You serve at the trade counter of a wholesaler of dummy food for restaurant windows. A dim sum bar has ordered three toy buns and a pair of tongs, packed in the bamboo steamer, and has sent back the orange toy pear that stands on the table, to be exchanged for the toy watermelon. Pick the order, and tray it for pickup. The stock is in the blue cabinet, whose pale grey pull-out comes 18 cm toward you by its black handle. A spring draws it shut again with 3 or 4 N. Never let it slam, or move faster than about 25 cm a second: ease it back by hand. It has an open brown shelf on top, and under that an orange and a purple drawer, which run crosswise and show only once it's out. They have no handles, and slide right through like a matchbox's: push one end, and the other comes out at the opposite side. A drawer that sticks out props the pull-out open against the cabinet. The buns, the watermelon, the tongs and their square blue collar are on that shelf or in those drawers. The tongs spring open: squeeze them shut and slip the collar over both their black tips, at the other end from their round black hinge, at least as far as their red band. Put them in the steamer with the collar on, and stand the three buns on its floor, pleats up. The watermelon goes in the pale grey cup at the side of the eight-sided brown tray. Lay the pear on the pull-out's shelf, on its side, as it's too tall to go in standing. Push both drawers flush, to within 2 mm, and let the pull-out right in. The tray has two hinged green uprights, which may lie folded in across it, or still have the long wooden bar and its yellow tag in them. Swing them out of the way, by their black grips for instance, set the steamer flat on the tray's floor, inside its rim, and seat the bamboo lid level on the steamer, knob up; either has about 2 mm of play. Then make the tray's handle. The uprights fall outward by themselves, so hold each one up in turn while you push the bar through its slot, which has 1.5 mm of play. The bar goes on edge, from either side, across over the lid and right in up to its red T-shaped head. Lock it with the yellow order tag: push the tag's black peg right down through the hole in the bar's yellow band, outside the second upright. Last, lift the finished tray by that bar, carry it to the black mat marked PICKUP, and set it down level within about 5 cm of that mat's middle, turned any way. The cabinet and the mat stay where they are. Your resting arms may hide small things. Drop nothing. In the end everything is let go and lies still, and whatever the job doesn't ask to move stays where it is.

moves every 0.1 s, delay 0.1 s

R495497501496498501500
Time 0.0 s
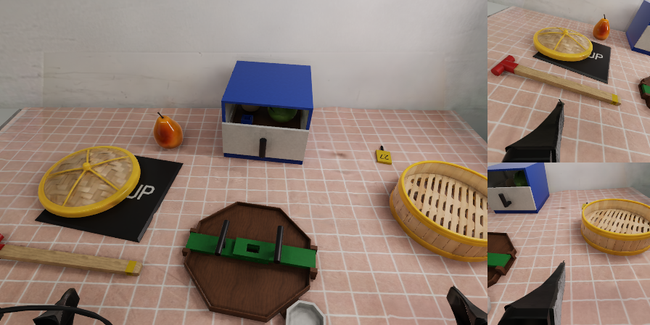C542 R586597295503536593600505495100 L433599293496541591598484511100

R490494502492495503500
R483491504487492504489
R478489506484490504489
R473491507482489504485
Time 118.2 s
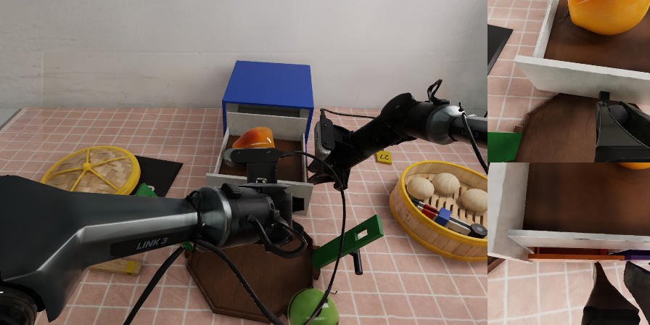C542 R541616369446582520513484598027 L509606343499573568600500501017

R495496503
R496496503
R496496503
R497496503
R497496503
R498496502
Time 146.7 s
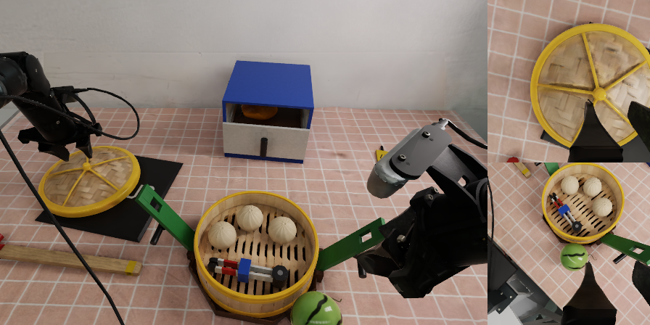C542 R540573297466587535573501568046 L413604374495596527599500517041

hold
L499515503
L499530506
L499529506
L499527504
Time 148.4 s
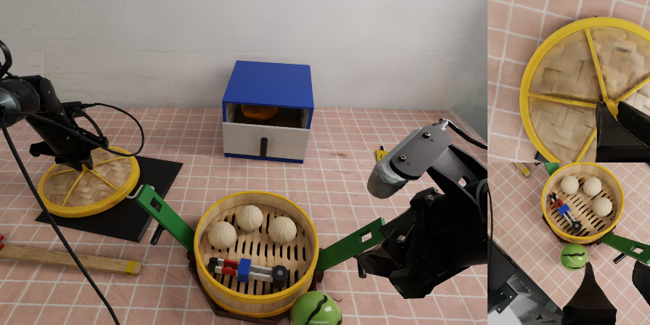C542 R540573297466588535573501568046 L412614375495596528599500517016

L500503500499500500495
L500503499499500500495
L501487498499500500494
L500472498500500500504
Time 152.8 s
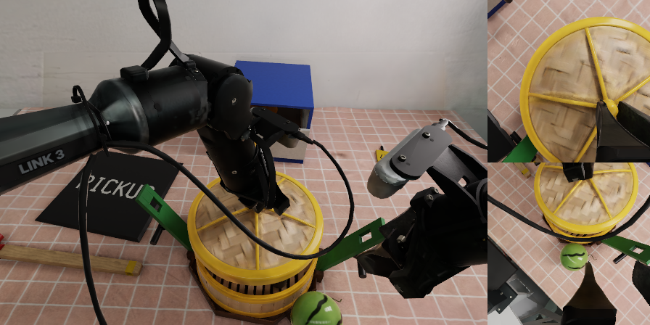C542 R540573297466587535573501568046 L509589327522596519566500425016

L501507499
L500506501
L501505502
L502504502
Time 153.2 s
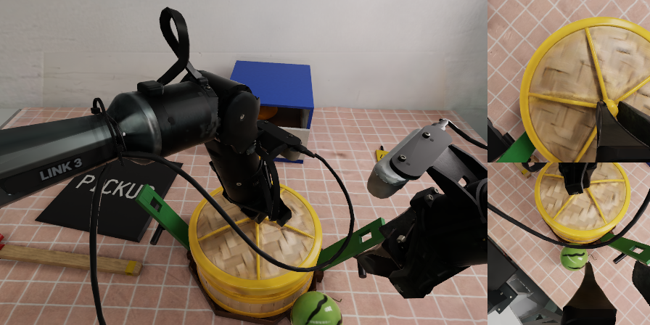C542 R540573297466587535573501568046 L509593326520596517566499425016

L502504502
L502504502502499499500
L502502502
L502498502
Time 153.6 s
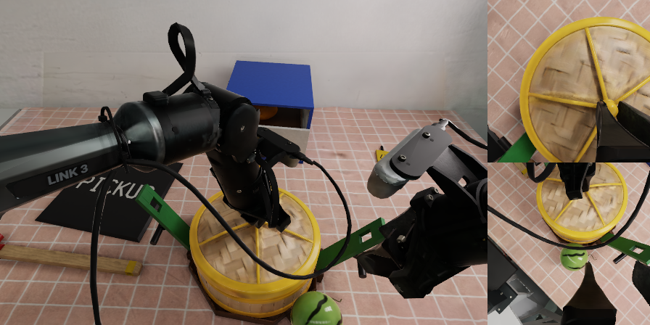C542 R540573297466587535573501568046 L509596326520596517567500426016

L502496502
L501495502
L501495501
L501495501
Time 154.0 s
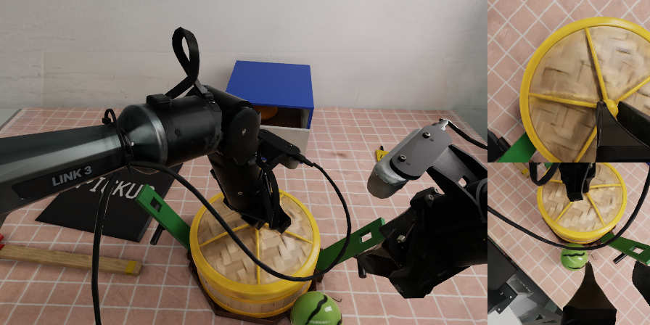C542 R540573297466587535573501568046 L509597326520596517567500426016

L501495501
L501494501
L501495501
L500495500
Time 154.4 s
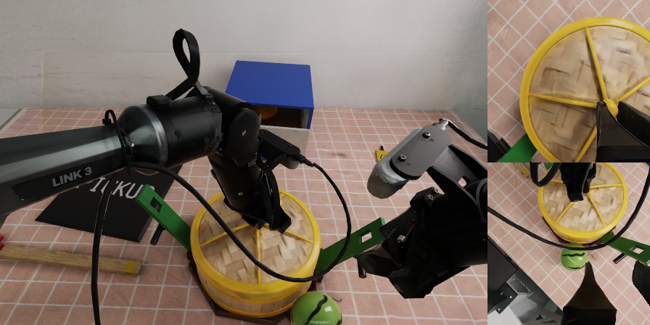C542 R540573297466587535573501568046 L509597326520596518567500426016

L500496500
L500497500
hold
hold
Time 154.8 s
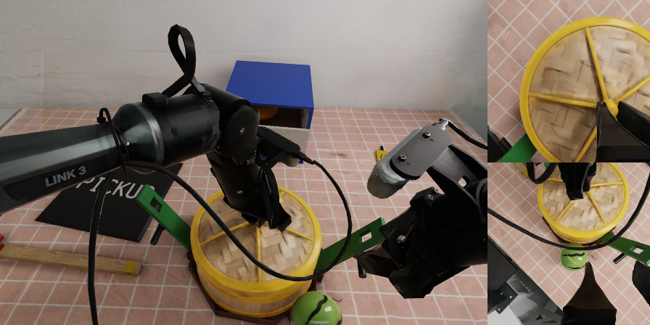C542 R540573297466587535573501568046 L509596326521596519567500426016

hold
L501501500
L502503499501500502500
L502503499
L502502500
L501505501
L500508501
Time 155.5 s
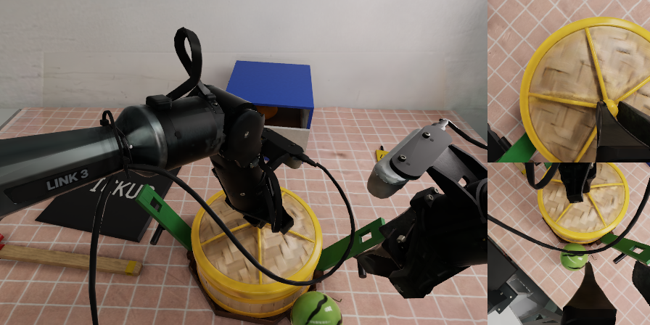C542 R540573297466587535573501568046 L509596326520596520567502426016

L500510501
L500512501
L500513500
L500511500
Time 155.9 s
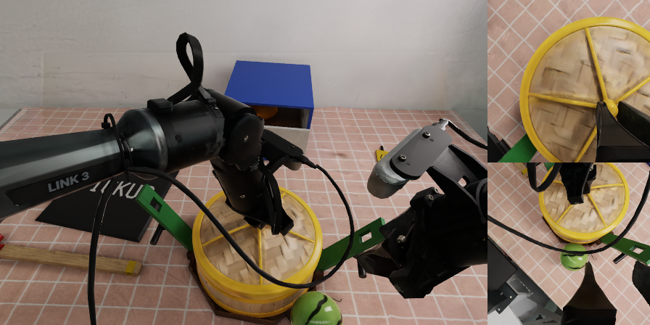C542 R540573297466587535573501568046 L510597326520596521567502426016

L500509500
L499508500
L499508500
L499507500
L499507500
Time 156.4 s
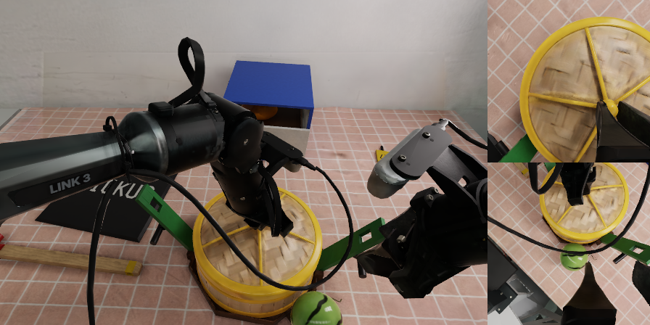C542 R540573297466587535573501568046 L510598326520596521567502426016

L499506500
L500504500
L500503500
L500503500
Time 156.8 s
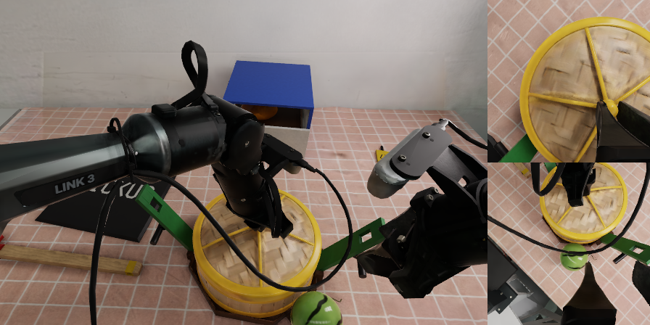C542 R540573297466587535573501568046 L510599326520596520567502426016

L500502500
L500502500
L500502500
L500502500
L500502500
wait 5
L499502499
L498502498
L499502498
L499502498
L499501498
L499502498
L499502498
L499501498
L499501498
hold
hold
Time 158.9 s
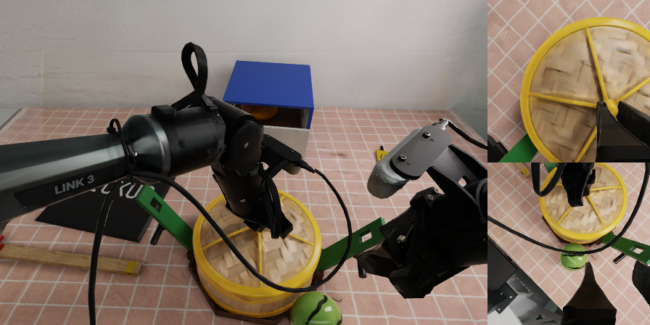C542 R540573297466587535573501568046 L510599326520596521567502426015

hold
hold
L499501499499500500525
L499501499499500500525
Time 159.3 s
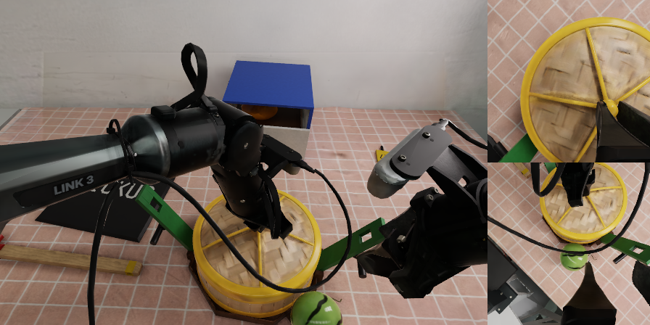C542 R540573297466587535573501568046 L509599326520596521567502426020

L498481498500500500515
L498459498
L484456499502498499500
L471459502504497499500
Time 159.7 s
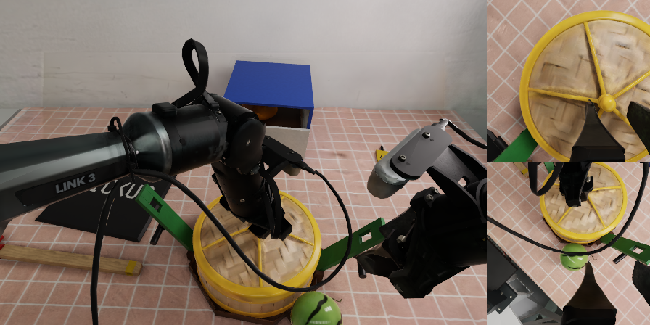C542 R540573297466587535573501568046 L509597324518597518567502426039

L461465504504496499500
L455474506504495500500
L452479505503495501500
L452482504503494502500
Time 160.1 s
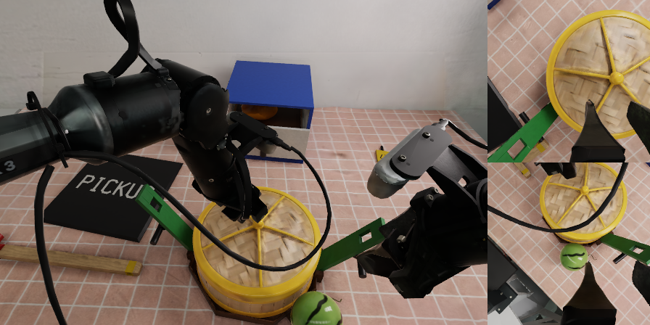C542 R540573297466587535573501568046 L498588325517596522570504429039

L452484504503494502500
L452486504502493502500
L452487504502493502500
L466489503502495502500
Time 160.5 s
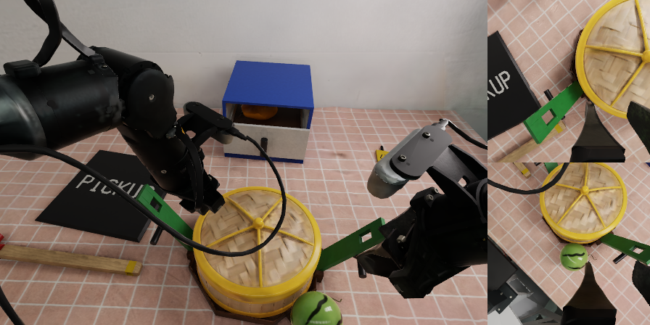C542 R540573297466587535573501568046 L483585327513596525575507434039

L466490502502495502500
L462491502501494502500
L455492503501492503500
L467492502501494502500
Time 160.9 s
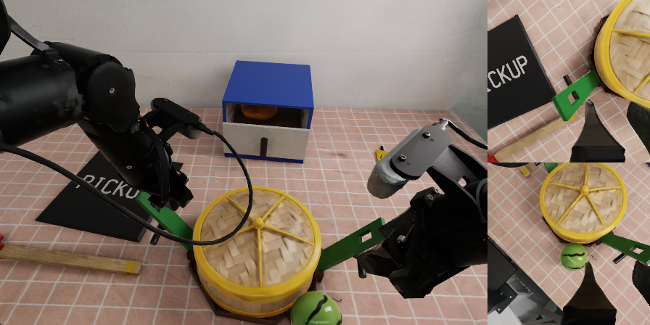C542 R540573297466587535573501568046 L472585328509596526579509439039

L467493502500494502500
L462494502500493502500
L455495502499491503500
L467495500500493502500
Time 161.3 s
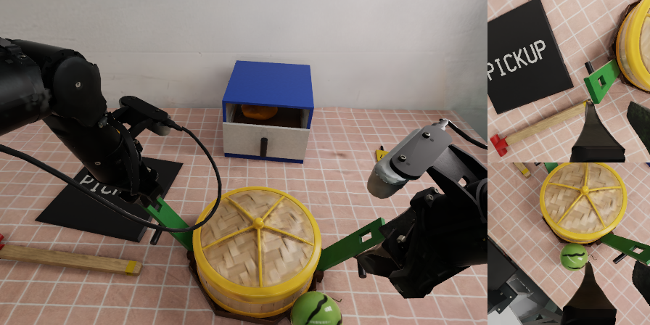C542 R540573297466587535573501568046 L460585329504597525583511445039

L467496500499493502500
L463497501499492503500
L456498501498491503500
L467497500499493502500
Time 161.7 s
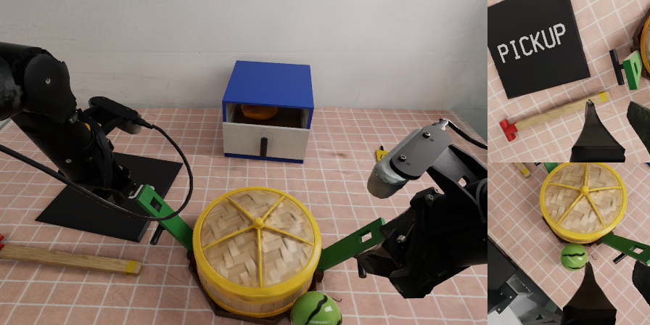C542 R540573297466587535573501568046 L449586330499597523587512452039

L467500500497493502500
L464503501496492502500
L457505501495491503500
L468502502497493502500
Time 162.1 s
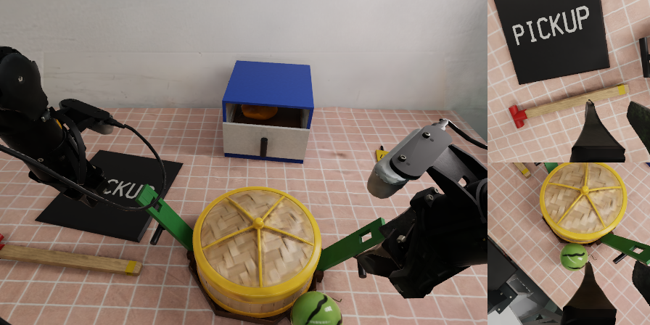C542 R540573297466587535573501568046 L438588330495598519590513459039

L468502502497494502500
L465503503496493501500
L458505503495492502500
L469502502497493501500
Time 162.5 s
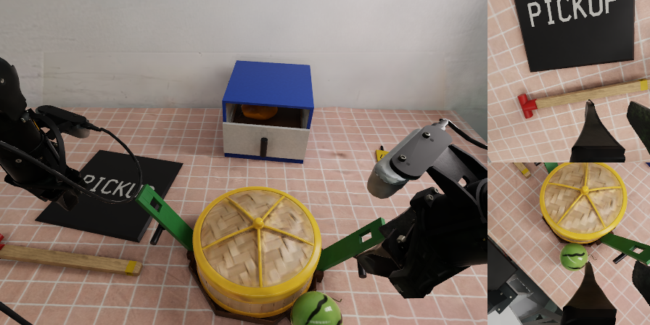C542 R540573297466587535573501568046 L427591331492599514593513465039

L469503502497494501500
L465505503496493501500
L459509504495492501500
L456511503494492500500
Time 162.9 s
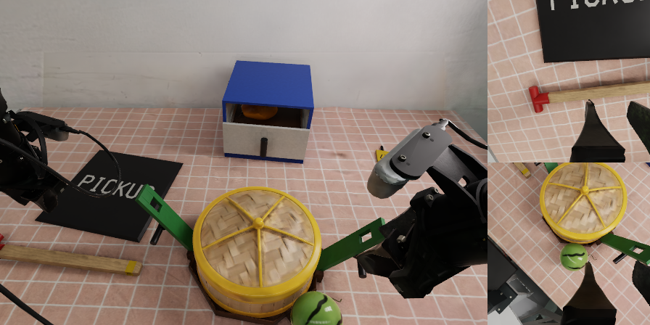C542 R540573297466587535573501568046 L416595332490599508595512472039

L456512502494493500500
L456512502494493500500
L457514502494493500500
L458515503495494499500
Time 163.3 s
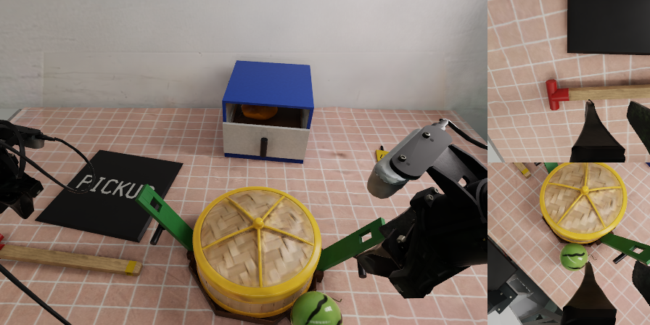C542 R540573297466587535573501568046 L403601333490599500597510479039

L461514502495495499500
L472508501497496500500
L477506500497497500500
L480505500498497499500
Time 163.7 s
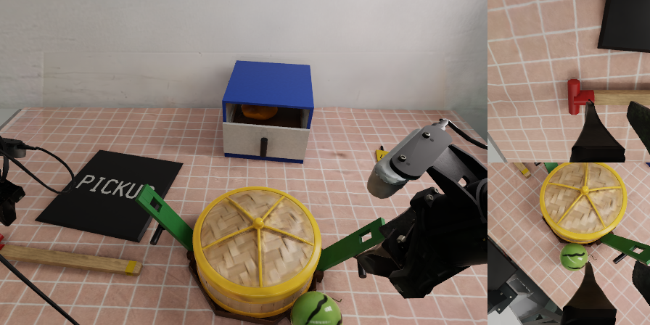C542 R540573297466587535573501568046 L392608334491599494598508484039

L481505501
L482505500498498499500
L485503501
L488500501
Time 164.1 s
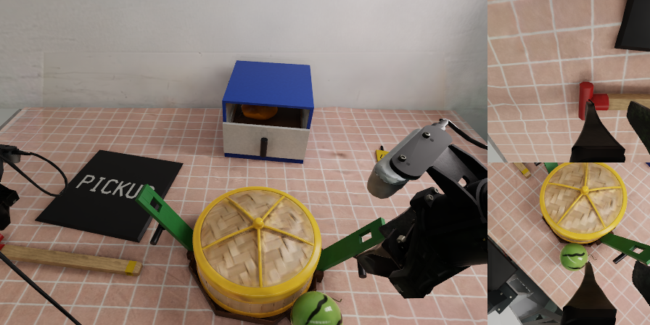C542 R540573297466587535574501568046 L387612334492599491599507485039

L489499500499498500500
L489499500
L489499500
L489499499499498500500
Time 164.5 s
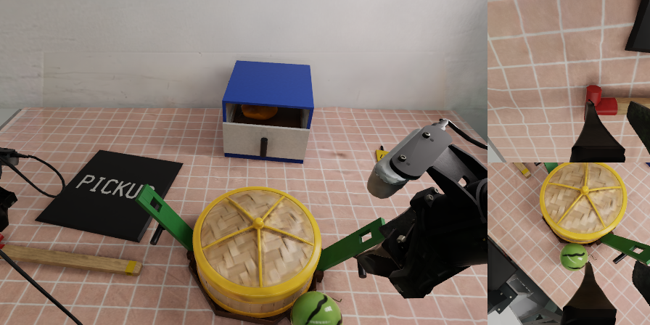C542 R540573297466587535574501568046 L385614335492599489599506486039

L491497499
L493495499
L495493499
L495493499
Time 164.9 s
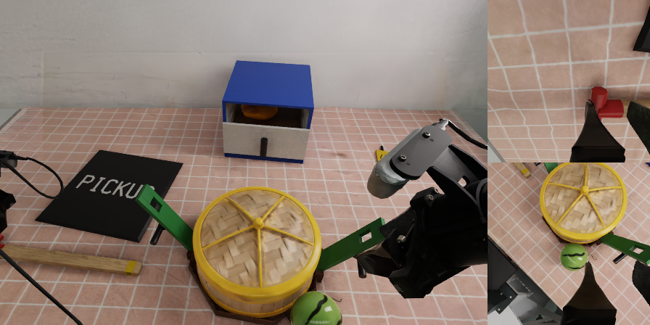C542 R540573297466587535574501568046 L384615335492599488599506486039

L495493499
L496495499
L498496499
L500498500
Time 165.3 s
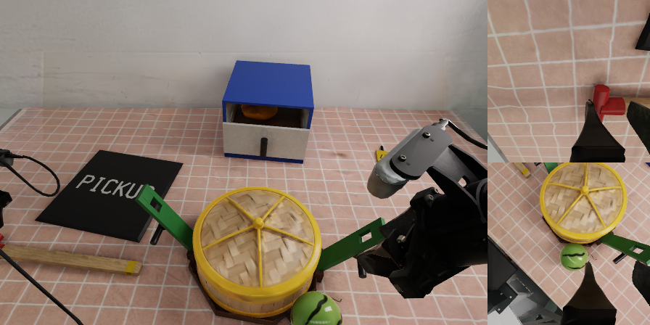C542 R540573297466587535574501568046 L382614334493599488599506487039

hold
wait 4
R488498507501501498500 L499510499499500499500
R475497515502502496500 L499521498497499498500
R466495521503502495500 L498530497495499498500
